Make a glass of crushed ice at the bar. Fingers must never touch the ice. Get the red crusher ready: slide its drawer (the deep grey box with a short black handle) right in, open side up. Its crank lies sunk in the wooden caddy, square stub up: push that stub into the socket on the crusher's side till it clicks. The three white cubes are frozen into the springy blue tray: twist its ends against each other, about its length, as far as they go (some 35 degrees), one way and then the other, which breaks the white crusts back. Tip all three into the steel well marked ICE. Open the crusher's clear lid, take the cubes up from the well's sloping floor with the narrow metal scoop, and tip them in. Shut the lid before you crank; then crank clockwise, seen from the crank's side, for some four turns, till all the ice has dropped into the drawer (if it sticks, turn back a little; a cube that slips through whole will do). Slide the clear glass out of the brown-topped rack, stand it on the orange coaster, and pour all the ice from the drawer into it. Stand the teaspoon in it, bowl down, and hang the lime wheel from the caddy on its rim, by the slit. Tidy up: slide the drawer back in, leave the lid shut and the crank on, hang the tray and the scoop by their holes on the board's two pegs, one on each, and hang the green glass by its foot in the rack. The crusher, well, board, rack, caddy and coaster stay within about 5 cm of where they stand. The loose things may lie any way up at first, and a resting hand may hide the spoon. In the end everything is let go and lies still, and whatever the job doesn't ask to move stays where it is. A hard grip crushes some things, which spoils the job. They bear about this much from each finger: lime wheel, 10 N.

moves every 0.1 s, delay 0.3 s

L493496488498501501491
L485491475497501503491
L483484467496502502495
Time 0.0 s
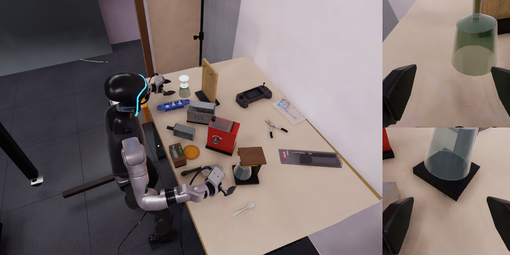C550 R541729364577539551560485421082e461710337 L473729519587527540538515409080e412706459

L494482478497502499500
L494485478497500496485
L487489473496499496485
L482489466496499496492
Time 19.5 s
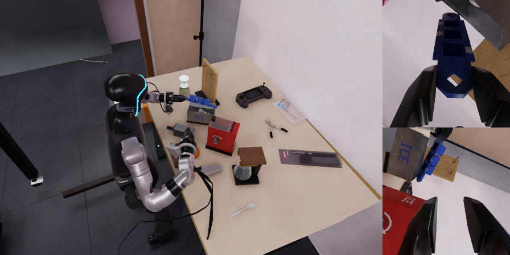C550 R500692406508510599467406512029e469704334 L495709471599497489511545589036e408694467

L501493503505500497490e503495504
L501493504503499497490
L502492505502498497490
L502491505503498497490
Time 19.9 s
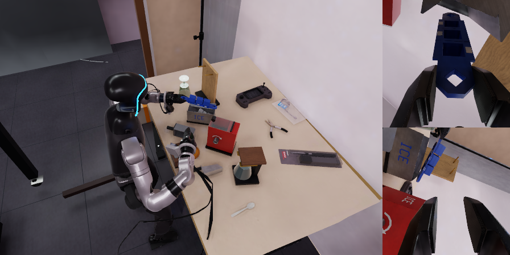C550 R500692406508510599467406512029e469704334 L494709470599497485516532594036e409694467

L501493504503499497490
L501494503502500498490
L501497502
L500499500
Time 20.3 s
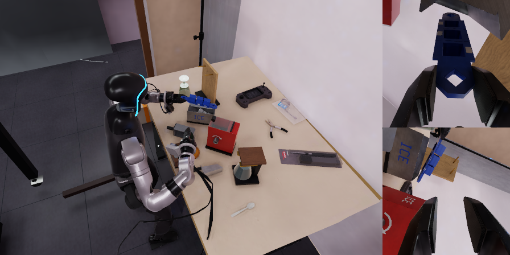C550 R500692406508510599467406512029e469704334 L495708471599495487514531594036e409694467

hold
hold
hold
hold
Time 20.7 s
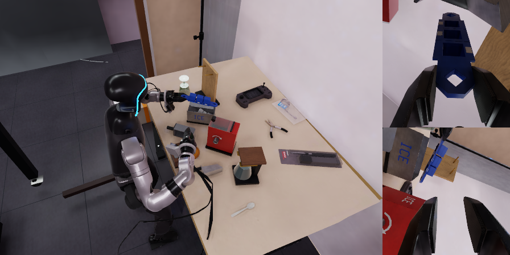C550 R500692405509511599468406513029e468701331 L495707471599494485516529594036e410693468

R503480489498506505500 L506486484498506498490
R505459478497512509500 L513470469496512496490
R519456471499519520500 L515460457494517494490
R533464469503523528500 L514460455493519495490
R544480471502524536500 L510464451493520495490e516491508
R546490473500522539500 L507467447493522496490
R531497483500514527500 L500476443493524497490
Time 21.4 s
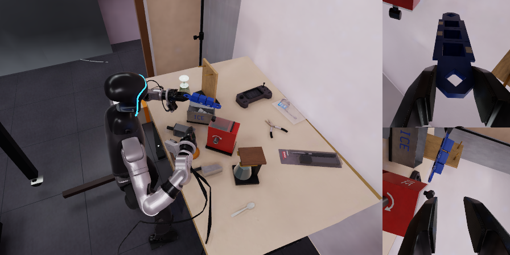C550 R508681396527519594495402521029e469692325 L500693457593486466537531588036e414691470

R515500491501507514500 L497481442493526498490
R505501497501502504500 L490492440494528499490
R503500498 L485500439494529500490
R502500499 L488505460496519501490
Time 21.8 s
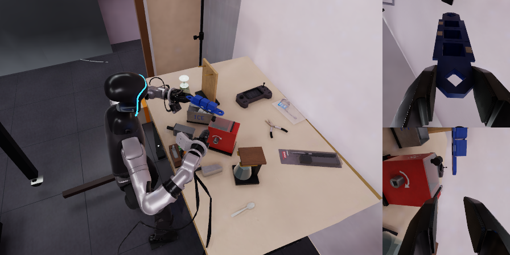C550 R517679390535528589526405520029e470686323 L501684441581479445559533574036e419690471

R501499499 L494504480499509501490
L498503495
R502499499 L499500496
R501498499 L499499497
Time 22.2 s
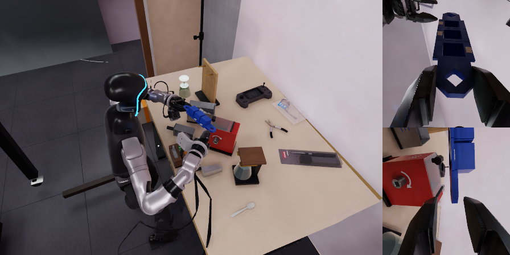C550 R517680390535529589527406520029e470686323 L498684426565476428575536556036e424693471

R501499500 L499499497
hold
hold
hold
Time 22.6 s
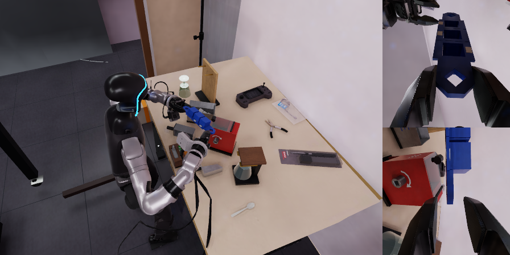C550 R518679390535528589527406520029e470686323 L498684426565476428575536555036e424693471

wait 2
R503504508499499500500
R505506515499498499500
R505507513
R505509511
R505507510
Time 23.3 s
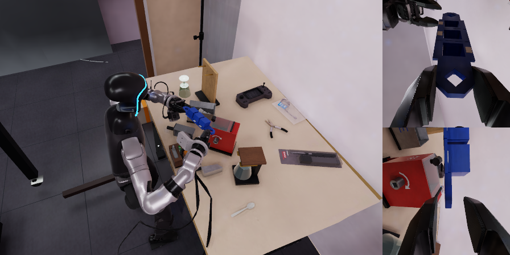C550 R518679393533527590525405519029e472686324 L498684425565476428575536555036e424693471

R505505510
R504505508
R504505507
R503503505
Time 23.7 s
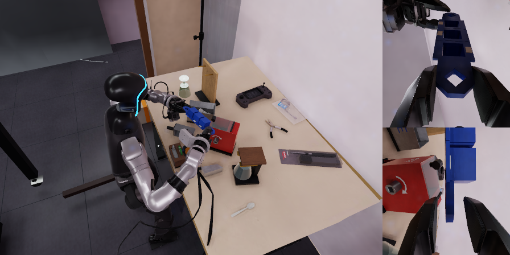C550 R519681397533528590525405520029e475686326 L498684425565476428575536555036e424693471

R503503505
R503502506
R503502506
R502502503
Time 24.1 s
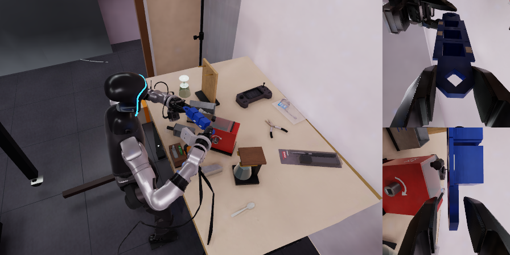C550 R521682399533529590526406520029e477687328 L498684425565476428575536555036e424693471

hold
R500499500499500499471
R500499500500500499471
R500499501500500499484
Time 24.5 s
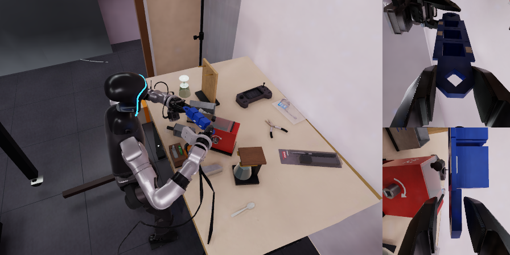C550 R521683400533529590526406521029e477687328 L498684425565476428575536555036e424693471

R500500501499500499493
R500500500499500499493
R500500500500500500493
hold
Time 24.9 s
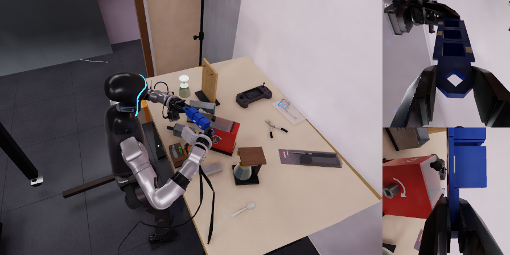C550 R521683400534529590526406521008e478687328 L498684425565476428575536555036e424693471

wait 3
L500500500500500500523
L500500500500500500522
L500500500500500500519
hold
hold
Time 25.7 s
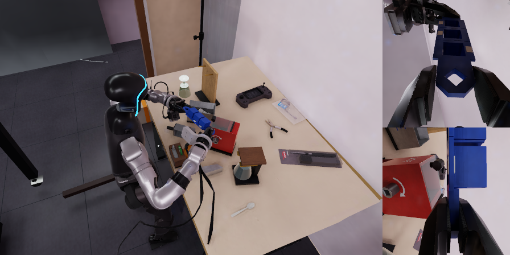C550 R522683400534529589526406521008e478687328 L498684425565475428575536555055e424693471

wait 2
L491505511
L481508522
L479510521505501504500
L482507513511504506500
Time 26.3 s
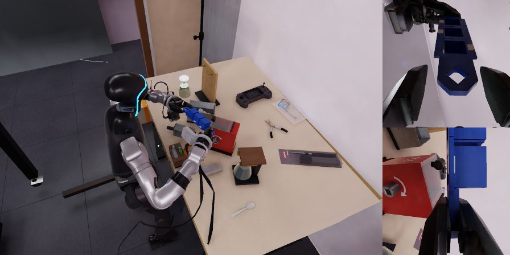C550 R522683400534529589526406521008e478687328 L495685427564476427575537555058e422691471

R504492487495497501493 L488509497520507512500
R508484473491494502493 L492513486526509519500
R503487469486495492493 L494515480530510522500
R493494474486497482493 L494519480530509525500
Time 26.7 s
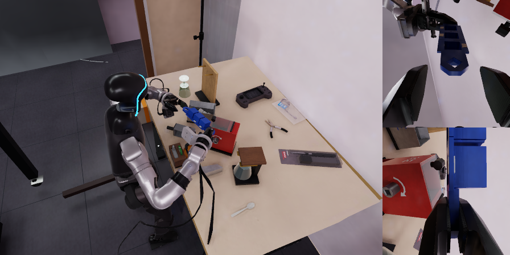C550 R521683400533531589526406523008e477686328 L490688431563490423575534557058e418683473

R482511495484492475493 L493525482531508527500
R479517514484486472493 L491528484532508528500
R487512516490489481493 L492525493521504522500
R495509507494495492493 L494520503510499515500
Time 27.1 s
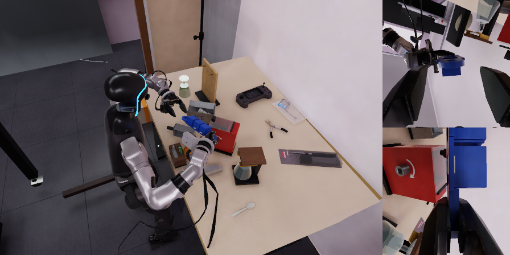C550 R519682392532542585506409542008e476682326 L489690421546539420577527558058e426673475

R500504500497500498493 L498513508502496508500
L501504504500498503500
L502502504
R503501498 L502501503
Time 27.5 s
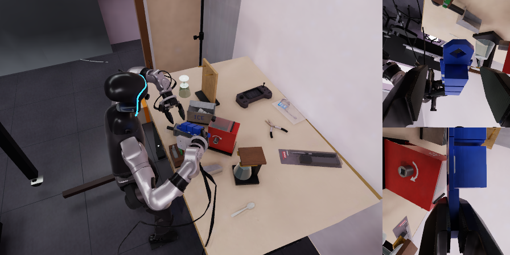C550 R516684395531543585493412547008e476682326 L486695420537555425575530559058e433672475

R502501499 L501500502
R502501499
hold
hold
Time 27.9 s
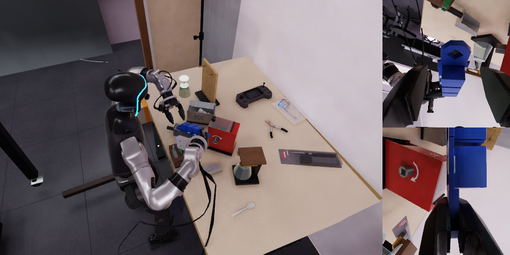C550 R516684395531544584492413548008e476682326 L486696421537556426573531560058e433672475

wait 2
L505505494501500499500
L510508489
L509508490501501499500
L508509493
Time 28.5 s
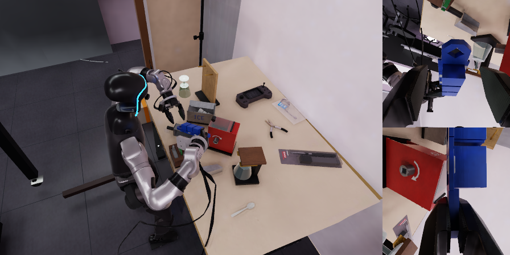C550 R516684395532544584492413549008e476682326 L487696419537556426573531560058e435673474

L507509494
L507508492
L506506494
L505505494
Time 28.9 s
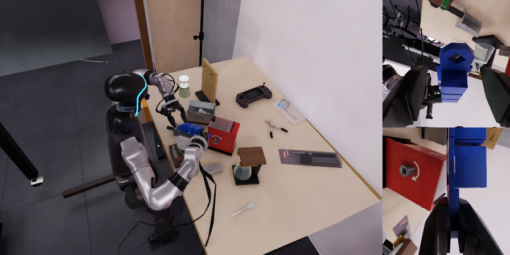C550 R516684395531544584492413549008e476682326 L489699416536556425574532559058e438675474

L504503496
L505503495
L505503495
L505503495
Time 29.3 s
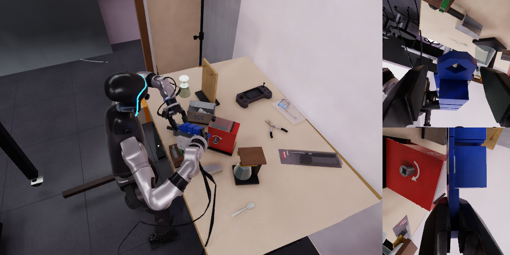C550 R516684395531544584492413549008e476682326 L490701414536557426574532560058e441677473

L504501497
L503500498
L502499499501500498460
L501499499501500498460
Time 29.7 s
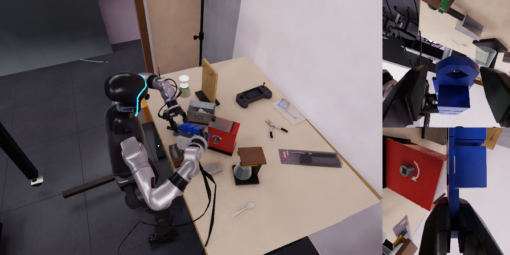C550 R516684395531544584492413549008e476682326 L491702413536557426574532560058e442678472

L501499499501500498460
L501499499500500498465
L501499499500501498465
L501499499500500498465
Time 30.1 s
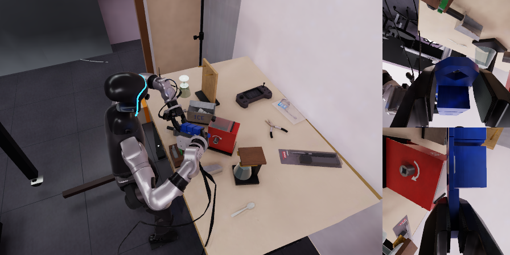C550 R516684395532544584492413549008e476682326 L492702413536557426573531560036e442678472

hold
hold
hold
hold
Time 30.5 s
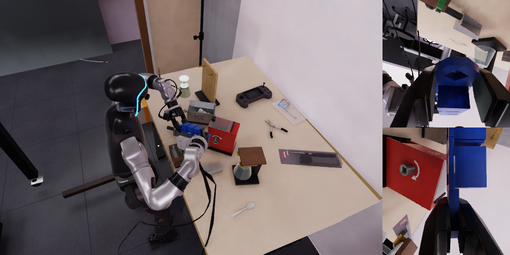C550 R517684395532544584492413549008e476682326 L492702413538557427574530561036e442679472

R499499500501499500523
R499499500501499501523
R500500500500500501518
hold
hold
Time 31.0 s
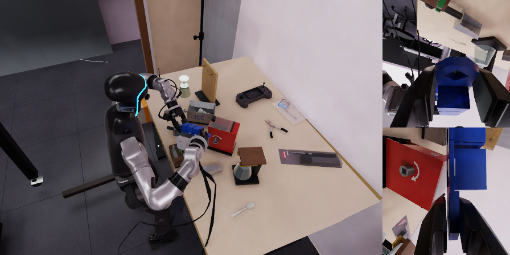C550 R516684395531544584491413548027e476682326 L492702413538556427574529561036e442679472

hold
hold
R496493487
R491486475
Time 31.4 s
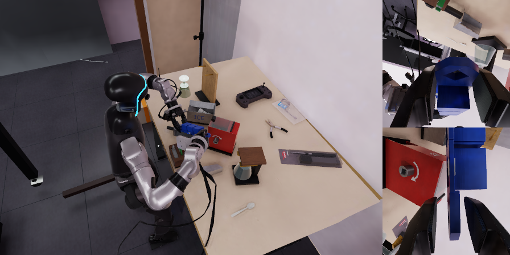C550 R516684395531544584492413548030e475682325 L492702413538556427574529561036e442679472

R492485470505503504500
R496485474510506508500
R504493479516511516500 L500496503485495500490
R510500483520514522500 L501491507471489499490
R514506484522517526500 L502483509461485495490
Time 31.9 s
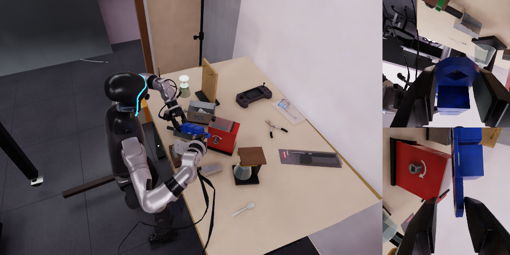C550 R514682386531544584500411546030e470682323 L492702413538556427574529561036e440680473

R514508485522517528500 L505473508459485491490
R514509485522518529500 L505469511459484489490
R515509485523518529500 L505467514459484488490
R514510485523517529500 L504464517458485488490
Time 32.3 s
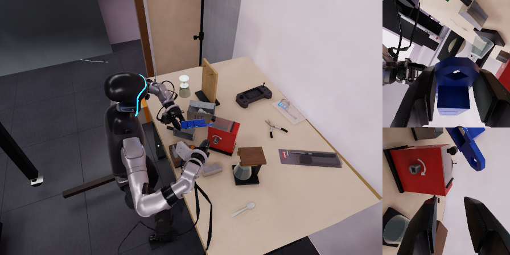C550 R518684380536533587534408521030e465687322 L491701416551525418563554556036e430687473

R513510486523517528500 L503463519458486488490
R513512485522517529500 L504464523458487489490
R513512486522517529500 L503465524457488490490
R513512487522516529500 L503465526457488491490
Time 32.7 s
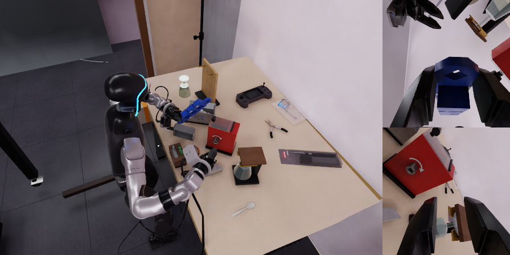C550 R524688374546523586564425486030e461691321 L493691421567479429561570537036e421697468

R513513486522517529500 L503466528457489492490
R507509491514511520500 L503465531458488493490
R502505496506505510500 L503465533458488495490e509527466
L504468538459485498490e515525463
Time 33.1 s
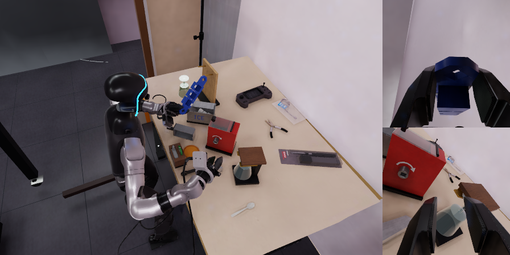C550 R528693369556519581579459455030e459693322 L496679430572441463566575510036e420707459

L504469542460482500490
L505473546463478502490
L505476549465476503490
L506485551467474504490
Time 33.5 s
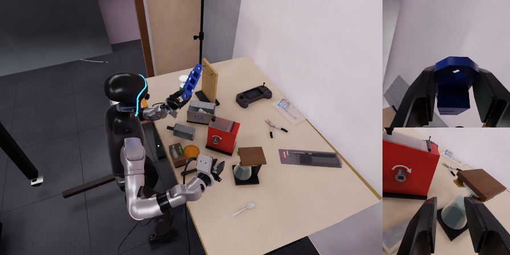C550 R529695368558519579580469449030e459693322 L498668445572431512570570486036e427715447

L506492553467474504490
L510505552464478505490
L512512550462482504490
L515523542459492504490
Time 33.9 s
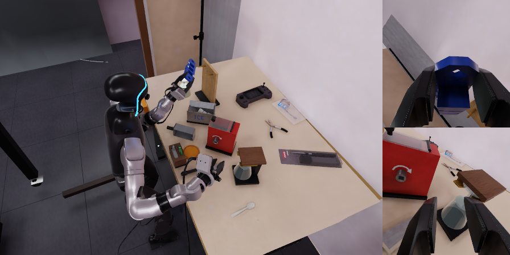C550 R529694368558519579580468449030e459693322 L502659466559453565574563478036e447713436

L517529536458499504490
L518534526459509503490
L520535518460515502490
L521536510462521500490
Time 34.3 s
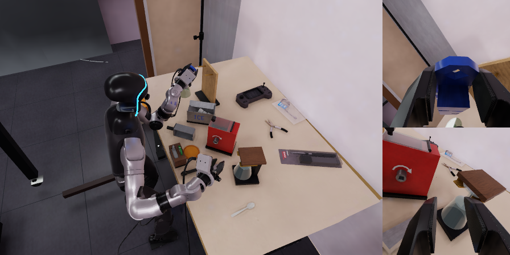C550 R529694368558519579580468449030e459693322 L505666482551490586576551460036e461704434

L522534505463525499490e507483517
L523535501465528499490e503487519
L523534499467530498490
L517519497481521499490
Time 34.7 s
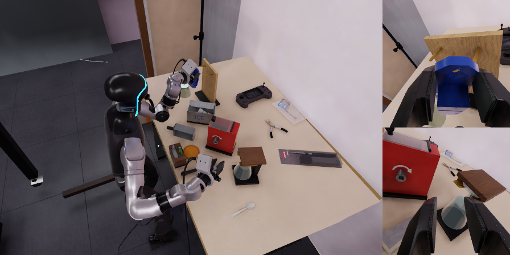C550 R529694368558519579580468449030e459693322 L511682491568536564563517424036e466696440

L513503491493513498490
L510491490502507498490
L507488494505505498490
L507487494506504499490
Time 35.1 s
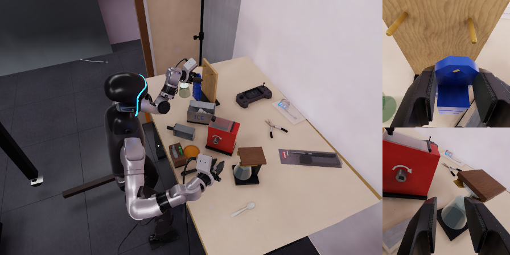C550 R529694368558519579580468449030e459693322 L514692492578549539548494413036e466694445

L506487494506504499490
L504490496505503499490
L502493498503501499490
L501496499
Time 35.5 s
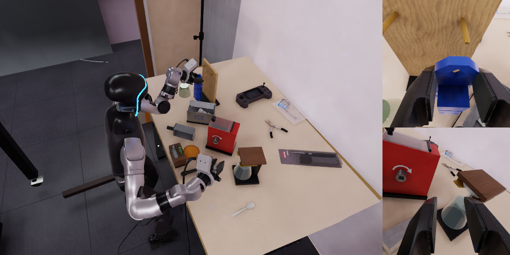C550 R529694368558519579580468449030e459693322 L515691491579548538546495411036e466693445

hold
hold
hold
hold
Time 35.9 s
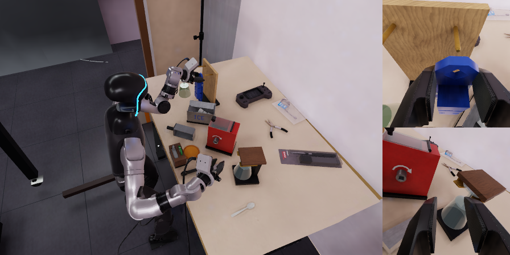C550 R529694368558519579580468449030e459693322 L516689491580546539545497411036e466693445

L501500499
L502498499
L502497499
L502498500
L504500502
L506502503
L505502503
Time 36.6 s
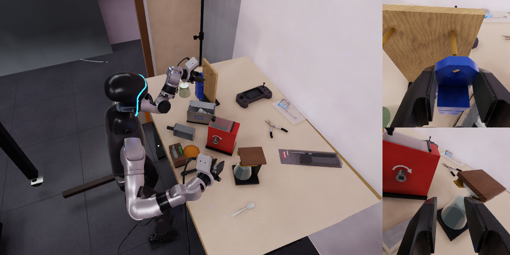C550 R529694368558519579580468449030e459693322 L516687490581545538544497410036e467692445

L506503503
L507503503
L507503502
L507503502
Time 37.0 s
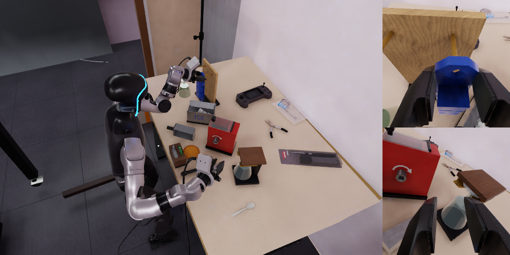C550 R529694368558519579580468449030e459693322 L518688491580546539545497411036e467691445

L507503503
L507503502
L507503502
L508502503
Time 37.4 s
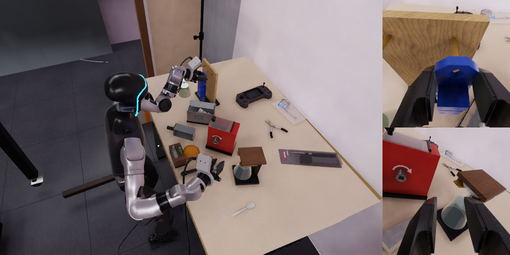C550 R529694368558519579580468449030e459693322 L520688492580546539545497411036e468690445

L508502502
L508503502
L507502503
L507501503
